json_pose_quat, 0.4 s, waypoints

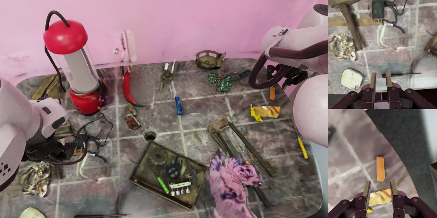R 622 -538 67, -1 -1 -100, -34 -94 1, 39. L 360 215 196, 1 0 -100, -3 -100 0, 22. Camera 110 -43 850, 50 -5 -86, -11 -99 0
{"right": {"position": [0.622, -0.538, 0.067], "rotation": [0.005, 0.985, -0.171, -0.002], "gripper": 0.039}, "left": {"position": [0.360, 0.215, 0.196], "rotation": [0.001, -1.000, 0.017, -0.003], "gripper": 0.022}}

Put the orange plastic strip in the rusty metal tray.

{"right": {"position": [0.631, -0.544, 0.014], "rotation": [-0.001, 0.984, -0.176, 0.009]}, "left": {"position": [0.361, 0.215, 0.196], "gripper": 0.021}}
